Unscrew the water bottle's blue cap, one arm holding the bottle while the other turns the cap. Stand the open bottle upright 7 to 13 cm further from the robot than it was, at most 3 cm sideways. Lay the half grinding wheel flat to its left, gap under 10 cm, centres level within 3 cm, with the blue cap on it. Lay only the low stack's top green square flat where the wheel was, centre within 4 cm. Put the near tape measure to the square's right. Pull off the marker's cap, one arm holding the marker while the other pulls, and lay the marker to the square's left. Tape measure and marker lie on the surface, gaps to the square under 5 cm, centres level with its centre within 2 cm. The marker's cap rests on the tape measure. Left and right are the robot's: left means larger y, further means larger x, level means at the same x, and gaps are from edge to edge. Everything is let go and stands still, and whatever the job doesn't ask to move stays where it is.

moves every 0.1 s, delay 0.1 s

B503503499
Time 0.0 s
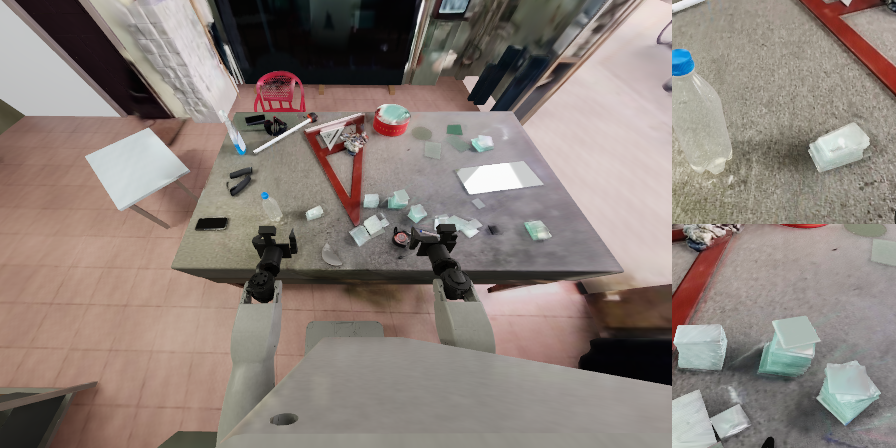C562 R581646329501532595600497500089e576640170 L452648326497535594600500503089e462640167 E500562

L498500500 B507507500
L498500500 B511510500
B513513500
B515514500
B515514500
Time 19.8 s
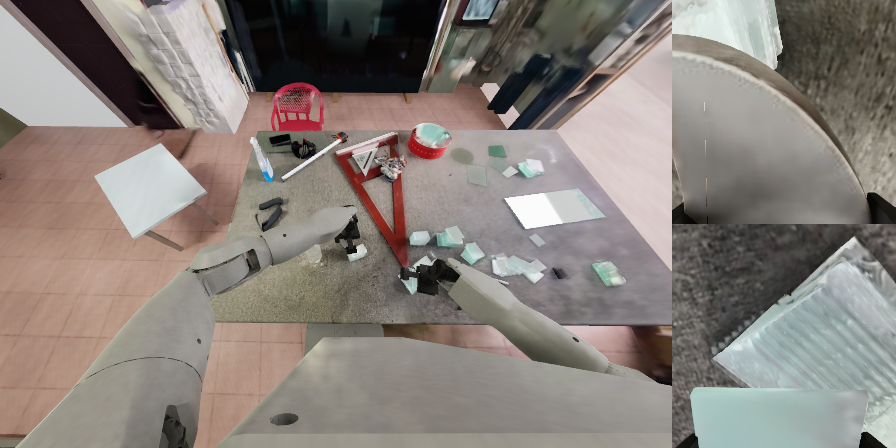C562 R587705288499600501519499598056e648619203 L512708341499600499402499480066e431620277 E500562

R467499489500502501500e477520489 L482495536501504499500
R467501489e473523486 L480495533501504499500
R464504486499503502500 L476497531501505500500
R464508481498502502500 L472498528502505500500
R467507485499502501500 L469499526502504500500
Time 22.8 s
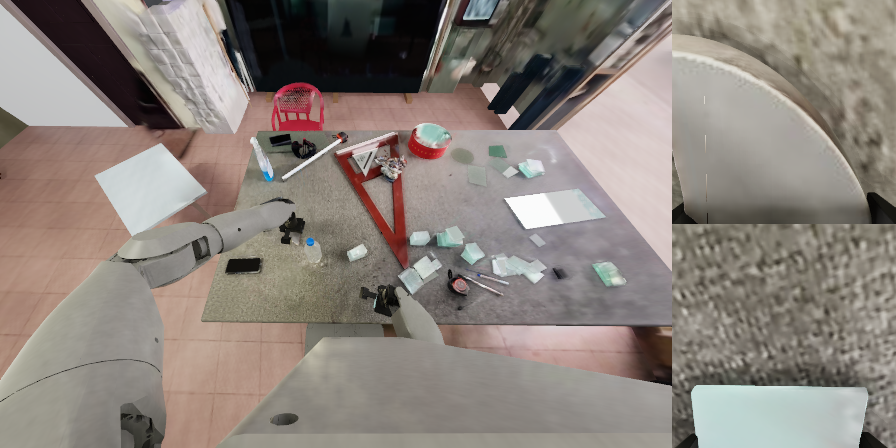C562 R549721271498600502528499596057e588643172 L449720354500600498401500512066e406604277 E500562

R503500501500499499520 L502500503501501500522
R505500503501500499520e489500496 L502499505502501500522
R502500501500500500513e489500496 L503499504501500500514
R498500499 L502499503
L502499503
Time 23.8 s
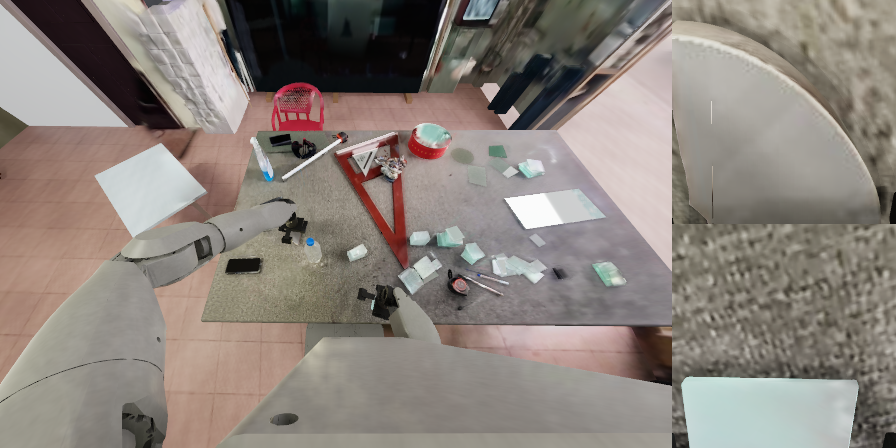C562 R548721271497600501527500596075e585643170 L449721355500600499401500512085e407604277 E500562

hold
R501493499 L500491500
R501486500 L500483500
R496484505502500504500 L503472497501501499500
R491485511503500508500e491500498 L502465495
R491488510502499509500e490501499 L501467493500502499500
R487490511502499510500 L502469491500503500494
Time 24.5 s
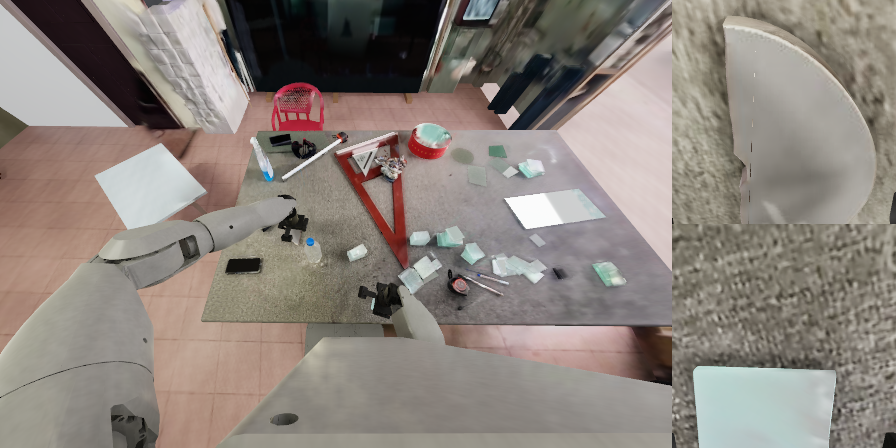C562 R547716273490599502526501597075e584643170 L452710354500600500401500514085e401600276 E500562

R482491513503499513500 L505468489500503500494
R485492515503500512500 L508469488
R488492516503500511500 L507468489500502500500
R485491517504499512500 L507466488500503500500
R486491518504499512500 L507468489500503500500
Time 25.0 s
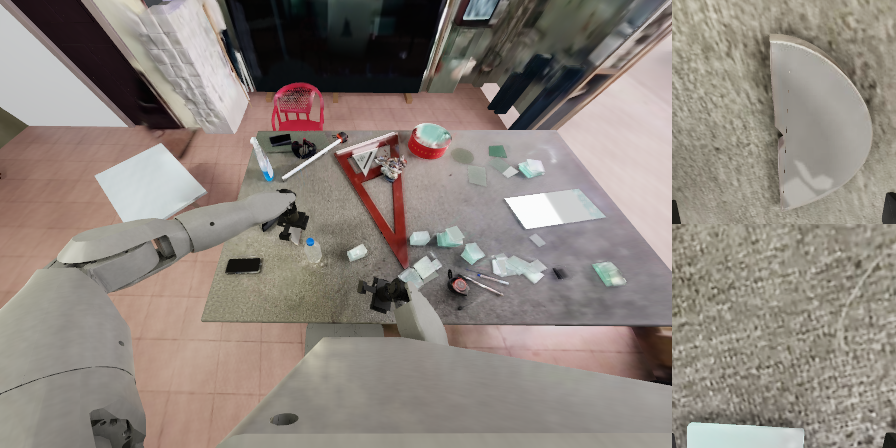C562 R539712277469595505524503597075e580644170 L456695349500600500402500518080e394593273 E500562

R486492517503499512505 L507468490500503500492
R485492517503500512505 L507467488500503500492
R486492517503500512500 L507468488500503499500
R486493517503499512500 L507467489500503499500
R486494518503499512500 L507466488500503500500
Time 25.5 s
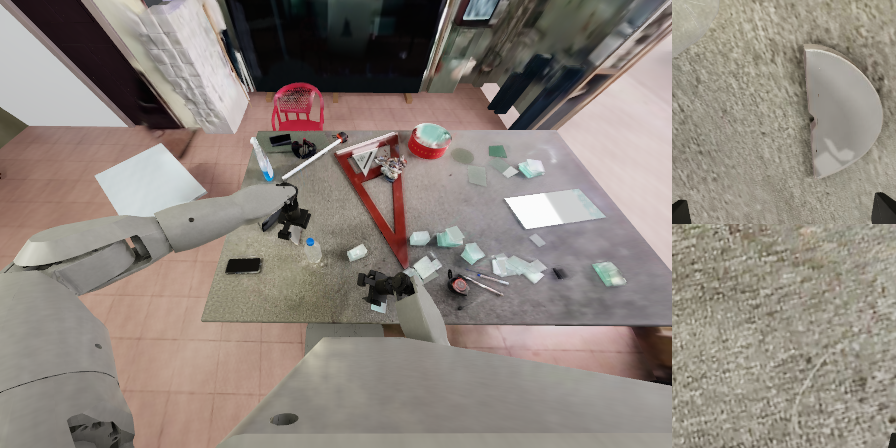C562 R532708284449586508521504598079e576645174 L460680343500600500403500523071e388587272 E500562

R487494518503500511500 L508469489501503500500
R482493521504500513500 L511471486501503500493
R478493524504499514500 L513473482500503500493
R485495518502500509500e500505516 L509482487
R485495520503500509505e502505518 L510487486501502500500
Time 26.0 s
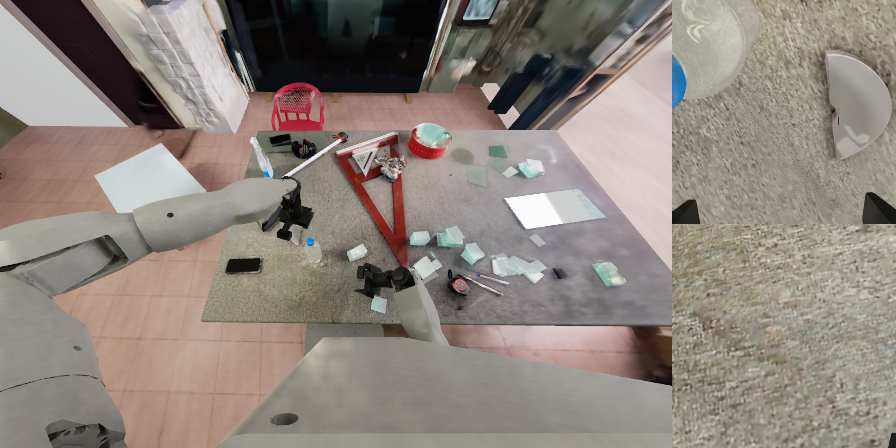C562 R523705292431572510519504598079e571647180 L467665336500600500404500529064e385581271 E500562

R482496523503499512505 L514489479500503500500
R479498527503499514500 L520491472499504499494
R475496530504499514500 L522495472500503499494
R473494530504499514500e495506530 L516498480500502500495
R475496529503499514500e499505531 L512501483
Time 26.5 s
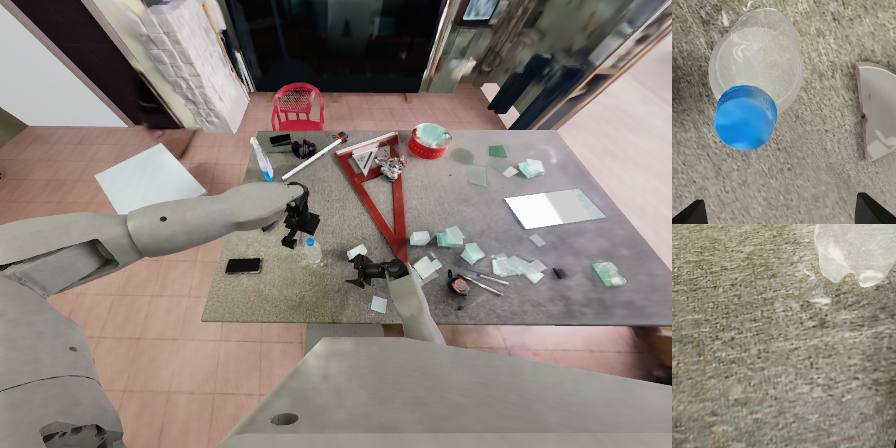C562 R512704302417554512516503599083e568650191 L474661326500600501406500533058e384580271 E500562

R478497528504499514505 L507501491
R482498526503499512505 L501501496
R487498519502500508500 L500502498
R487496516502500507500e505502519 L500502498
R488496514502500507500e508501517 L500501498
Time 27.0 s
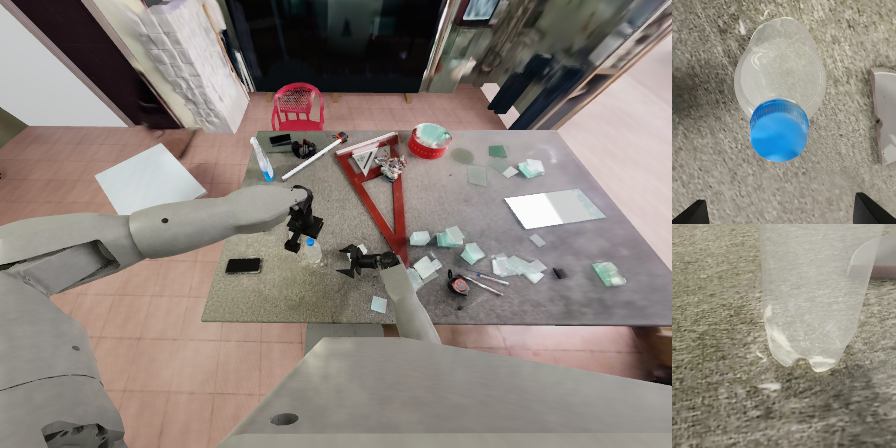C562 R503703313407535513515502599087e565651203 L476660324500600501406500534057e384580271 E500562

R492500512501499505500 L500501497
R498500513501500504500 L500502498
R496498511501500504500
R496499507e508501509
R495498506501500503500e509501509
